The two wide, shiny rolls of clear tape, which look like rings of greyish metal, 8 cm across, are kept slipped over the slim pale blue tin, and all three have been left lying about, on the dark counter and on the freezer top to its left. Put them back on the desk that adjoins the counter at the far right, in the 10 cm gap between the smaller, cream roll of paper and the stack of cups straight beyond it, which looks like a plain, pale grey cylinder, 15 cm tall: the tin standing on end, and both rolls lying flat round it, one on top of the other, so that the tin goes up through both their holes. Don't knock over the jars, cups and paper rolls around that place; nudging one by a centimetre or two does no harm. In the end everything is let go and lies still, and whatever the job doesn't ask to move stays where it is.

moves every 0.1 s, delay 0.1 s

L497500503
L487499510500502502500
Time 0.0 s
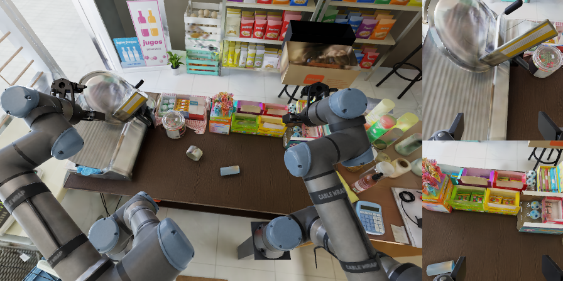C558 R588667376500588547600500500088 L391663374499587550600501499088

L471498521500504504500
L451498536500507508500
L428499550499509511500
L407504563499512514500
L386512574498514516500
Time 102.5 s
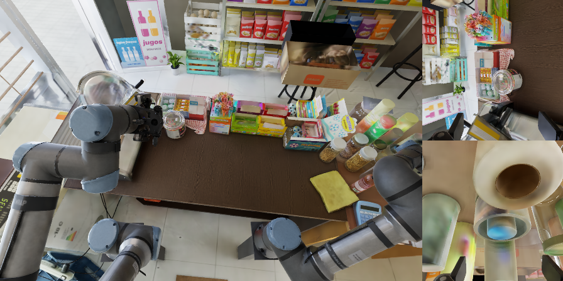C558 R759732389499571571400499500088 L455647364514575564491565425088

R483397457
R487429471
R491454481
R495473489
R497485495
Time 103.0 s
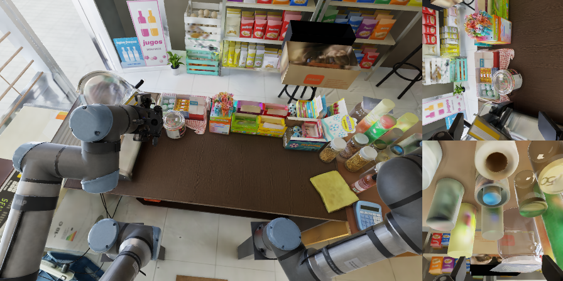C558 R755709378499571571400499500088 L455647364514575564491565425088

R499491497
R499494499
R500497500
hold
hold
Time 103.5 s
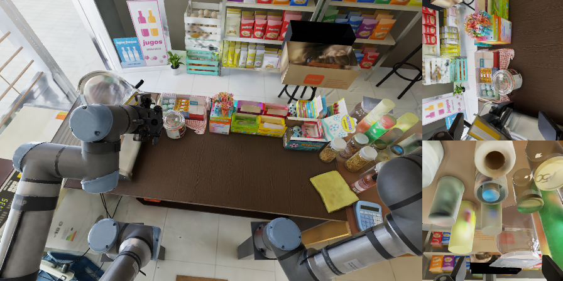C558 R755706377500571571400500500088 L455647364514575564491565425088

R501502501
R501502501
R500503501
R500503501
R500503501
R500503500
R500502500
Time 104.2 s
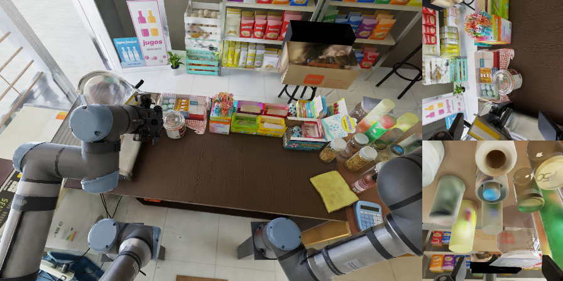C558 R755706378500571571400500500088 L455647364514575564491565425088

hold
hold
hold
hold
hold
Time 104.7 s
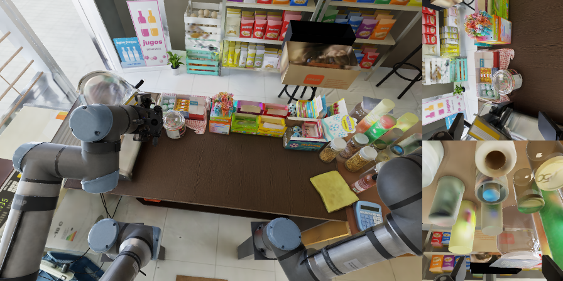C558 R755707378500571571400499500088 L455647364514575564491565425088

hold
hold
hold
hold
hold
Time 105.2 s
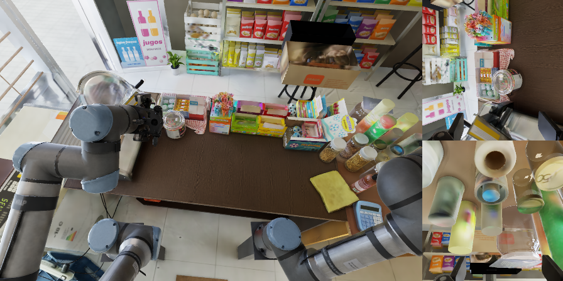C558 R755707378499571571400499500088 L455647364514575564491565425088

hold
hold
hold
hold
